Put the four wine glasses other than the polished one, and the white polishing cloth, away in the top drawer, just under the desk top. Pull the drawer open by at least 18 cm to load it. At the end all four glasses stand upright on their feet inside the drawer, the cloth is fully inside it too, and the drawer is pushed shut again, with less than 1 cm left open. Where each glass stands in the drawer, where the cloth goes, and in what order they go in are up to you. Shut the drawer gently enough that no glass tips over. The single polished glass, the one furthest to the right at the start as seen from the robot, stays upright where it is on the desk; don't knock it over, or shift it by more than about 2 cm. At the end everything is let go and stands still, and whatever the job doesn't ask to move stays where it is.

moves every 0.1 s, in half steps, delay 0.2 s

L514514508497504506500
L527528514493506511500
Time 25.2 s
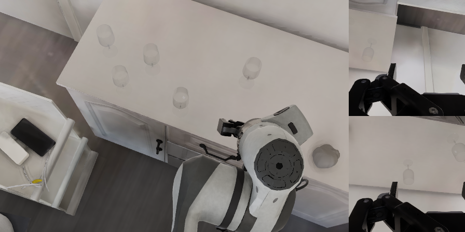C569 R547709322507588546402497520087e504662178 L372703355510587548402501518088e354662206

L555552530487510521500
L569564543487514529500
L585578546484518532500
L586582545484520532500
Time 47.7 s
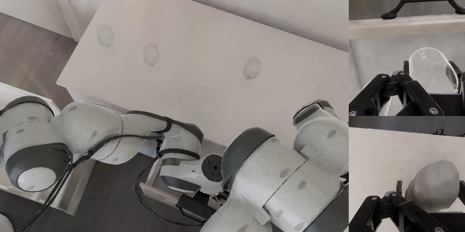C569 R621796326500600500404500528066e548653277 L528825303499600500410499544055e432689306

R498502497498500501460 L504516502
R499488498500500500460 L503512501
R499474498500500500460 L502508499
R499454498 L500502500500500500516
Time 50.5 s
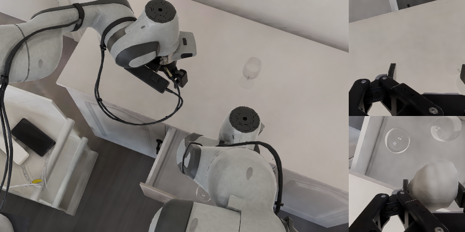C569 R539791324500600500400500497060e522637253 L493767386500600500419500559088e399666320

R498506504 L461494592498506501500
R500498504 L478498561
L485498539
L496498514
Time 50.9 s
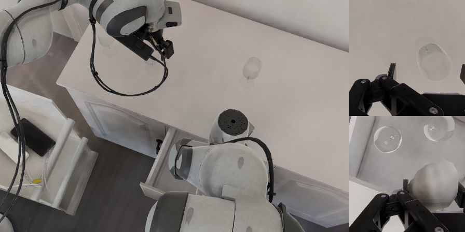C569 R537794323500600500400500496059e522638256 L485766404500600500421500562088e398670325

L499498505
hold
hold
hold
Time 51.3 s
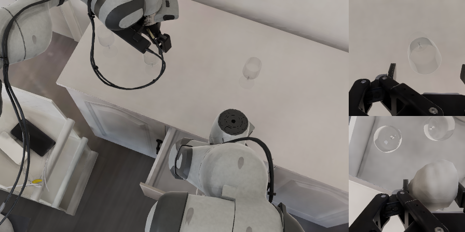C569 R537793324500600500400500496059e522638256 L484765407500600500422500562088e398673327

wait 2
R500518500 L499520498499502498500
R500538500 L499542498
R501572502 L500564500
R502588503 L500568500
R502596503 L500554500
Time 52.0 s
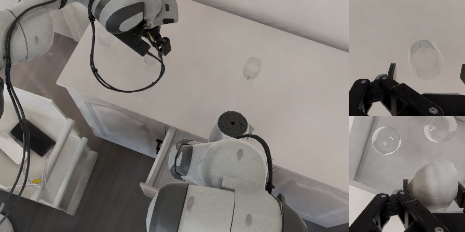C569 R537798323500600500400500496059e522640262 L484771407500600499422501563088e398674327

R502594503 L500542500
R500594504 L501520502501500502460
R500594504 L501506502501500502460
R500592504 L501498502500500500460
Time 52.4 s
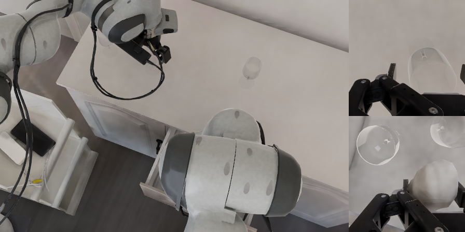C569 R537817323500600499400500496059e526651284 L484782407500600499422501563087e399678329

R502588503 L498498501500500500460
R502566503 L497500499500500500460
R502544503 L501502497500500500460
R499524503 L501488497500500500460
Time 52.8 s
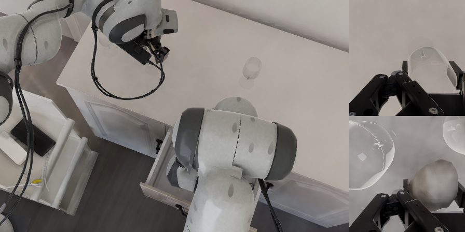C569 R537836323500600499400500496059e531667299 L484782407500600499422500563057e400678330

R499518503 L499474498500500500460
R500516500 L499454498500500500460
R501510502 L499446498
R500506500500500500528 L499456498
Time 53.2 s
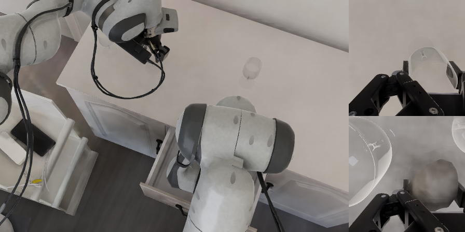C569 R537841323500600500400500496059e532673304 L484777407500600500423500563056e399677329

R500502500500500500528 L500470500
R499502498500500500528 L500488500
R500502500500500500522 L500494500
R500482500500500500513
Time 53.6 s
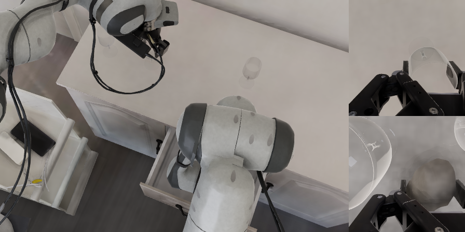C569 R537842324500600500400500496070e532673304 L484771407500600500423500563056e399674327

R500462500500500500505
R501420497 L504498486
R500394496 L510500473
R501374495 L521502444500496500490
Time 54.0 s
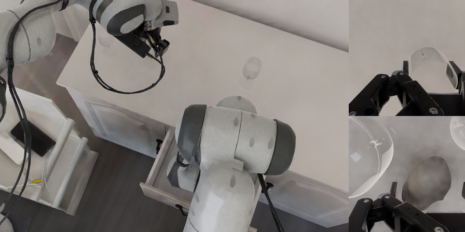C569 R537836324500600500400500496087e531668300 L484771406500600500423500563056e399674327

R501370495 L531502426
R529378486498502501500 L538504402
R552388479 L541504392502496499490
R587408470500504500500 L542506385502494499490
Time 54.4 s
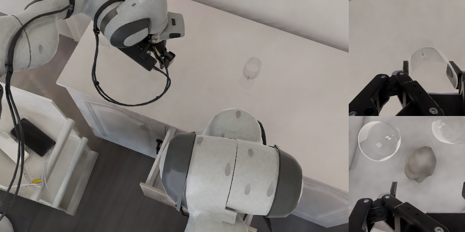C569 R538811324500600500400500497087e526648278 L489771394500600499422501562056e399669323

R596418470500506500500 L543506387
R601426467498506501500 L544504389500496500490
R602424468497504499500 L542504390500494500490
R603424470499504498500 L542504390
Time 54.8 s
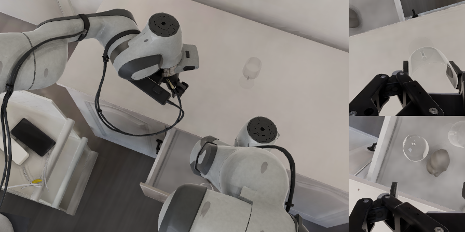C569 R556792319500600500400500501087e525638254 L499773370500600499420500560056e402662315

R600426469500504500500 L542504390502496499490
R598428470498504501500 L539512401502494499490
R601428471498506501500 L535520413
R584440477 L522528446
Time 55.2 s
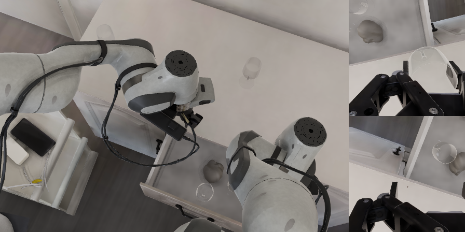C569 R580774312500600500400500505087e525636239 L509774344500600499418500557056e406659307

R567452480498502501500 L513530474
R538472489 L503520498
R524482493 L504508502
R507496496 L503496501
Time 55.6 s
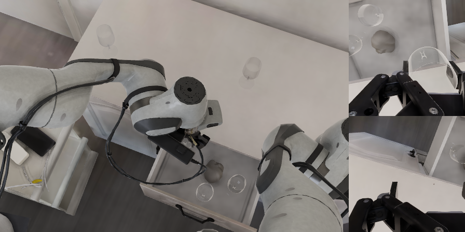C569 R595763308500600500400500508087e525636235 L512779335500600499418501557056e409659305

R502500496
hold
hold
hold
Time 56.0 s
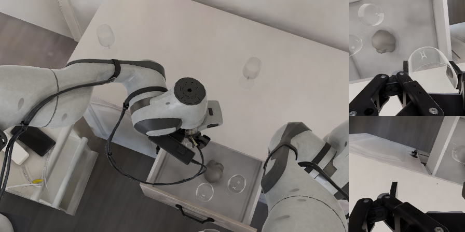C569 R596763308500600499400500507087e525636235 L512779336500600500418500557056e410660306

L501520502
L501540502
L503572501
L504590502
L504596502
L505594501
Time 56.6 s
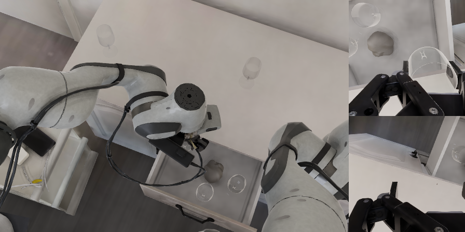C569 R596763308500600499400500507087e525636235 L511791336500600500418500557056e413665308

L505592501
L505594501
L506592503
L506588503
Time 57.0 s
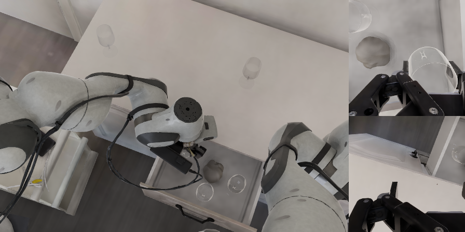C569 R596763308500600499400500507087e525636235 L511809335500600500418500557056e419674311

L505564504
L504544502
L504524502
L504520502
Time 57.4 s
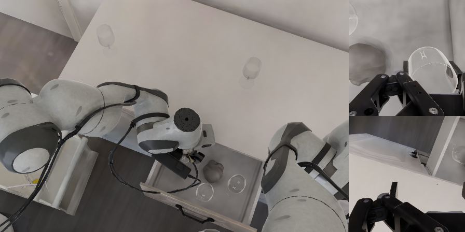C569 R596763308500600499400500507087e525636235 L511825336500600500418500557056e424684314

L504516500
L503512501
L503504501500498500515
L503502501500498500515
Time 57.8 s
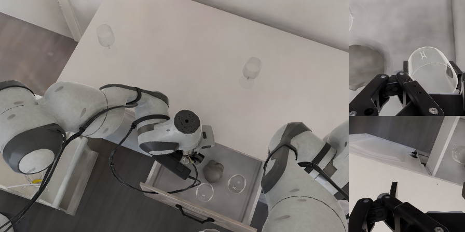C569 R595763308500600499400500507087e525636235 L512828336500600500418500557056e425686314

L503502501500500500515
L502504499500500500509
hold
hold
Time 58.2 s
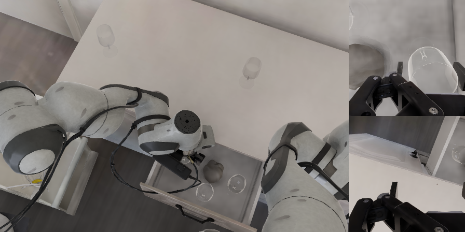C569 R595763308500600499400500507087e525636235 L512828336500600500417500556070e425687314

hold
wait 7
L500478500
L500456500
L497412499
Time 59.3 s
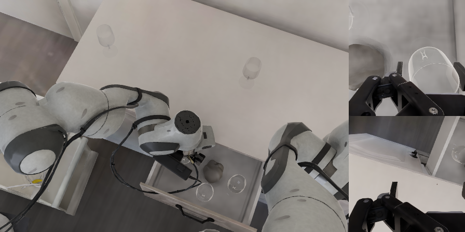C569 R595763308500600499400500507087e525636235 L512828336500600500417500556070e425686313

L492388498
L477380516498500501518
L465388532498500501518
L444416563498498501515
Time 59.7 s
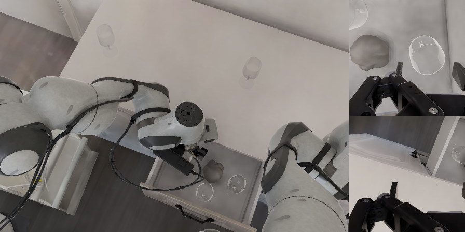C569 R595763308500600499400500507087e525636235 L512807337500600501417499556072e419674311

L429434581498496501507
L422450592
L423450591497496499500
L424448588
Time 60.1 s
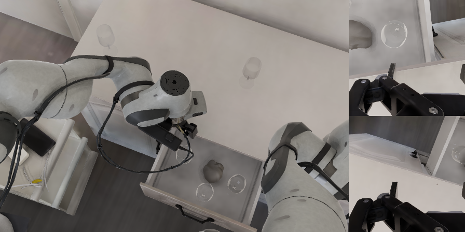C569 R595763308500600499400500507087e525636235 L499792355500600501416499554088e408663311

L426448587498498501500
L425450590498496501500
L426450592
L426450592497498499500
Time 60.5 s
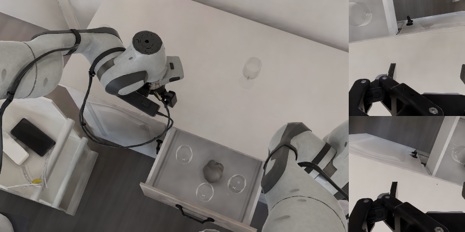C569 R595763308500600499400500507087e525636235 L483782375500600501414499550088e399659313

L426448592497496499500
L426450592
L429452592498496501500
L425466594
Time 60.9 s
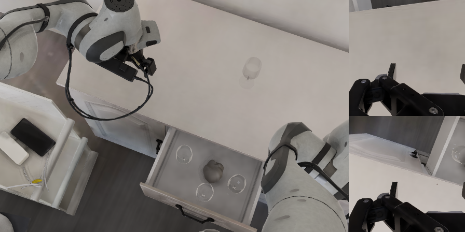C569 R595763308500600499400500507087e525636235 L470772393500600500412500548088e393658315

L426476599498496501500
L431490591
L442494583497498499500
L462496554
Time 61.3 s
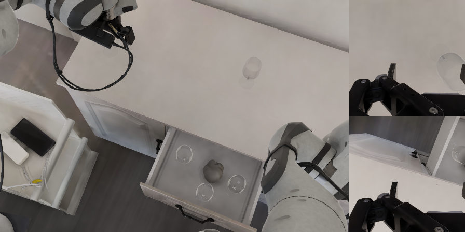C569 R595763308500600499400500507087e525636235 L452766416499600500411499545088e388661321

L476498535
L492498510
hold
hold
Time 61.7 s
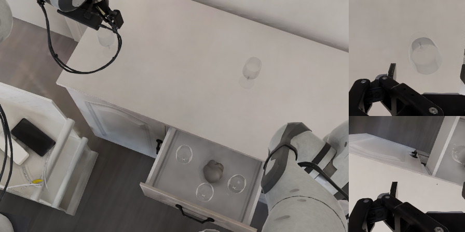C569 R595763308500600499400500507087e525636235 L446765425500600500410500544088e387665325

hold
L498520497
L497542495
L499562498
L500566500
